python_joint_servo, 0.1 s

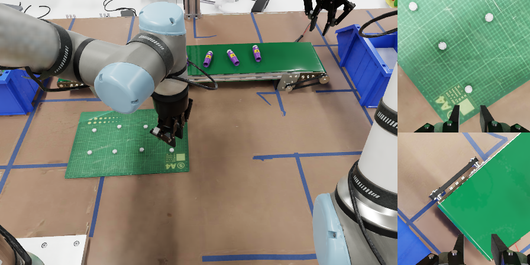R joints 80 -71 92 -111 -90 -150, 623 -354 170, 0 0 -100, 64 77 0, 33. L joints -116 -98 -127 -45 90 -82, 333 58 63, 0 0 -100, 83 -57 0, 26. Camera -131 18 631, 65 -2 -76, -5 -100 -1
right.servo_j([1.391, -1.240, 1.600, -1.939, -1.568, -2.624])
right.gripper.move(0.033)
left.servo_j([-2.031, -1.703, -2.217, -0.782, 1.569, -1.430])
left.gripper.move(0.026)

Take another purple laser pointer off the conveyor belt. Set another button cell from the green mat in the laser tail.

right.servo_j([1.566, -1.125, 1.477, -1.929, -1.574, -2.928])
right.gripper.move(0.032)
